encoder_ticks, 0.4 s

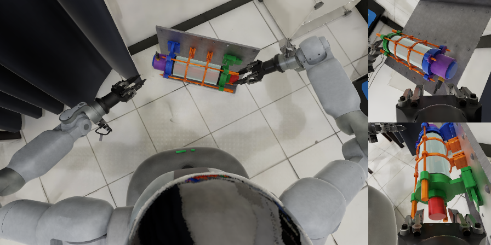R joints -17 36 -21 70 31 -25 -77, 472 -216 323, -4 75 -66, 88 -29 -39, 48. L joints 38 -19 34 -96 92 16 -29, 474 170 375, 62 -77 -16, 62 60 -50, 43. Camera 123 19 1268, 18 -1 -98, -6 -100 0
1855,2459,1805,2843,2395,1762,1172,48,2485,1832,2439,959,3096,2234,1717,43

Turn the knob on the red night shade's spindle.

1899,2426,1802,2814,2388,1772,1097,50,2485,1832,2439,959,3096,2234,1717,43
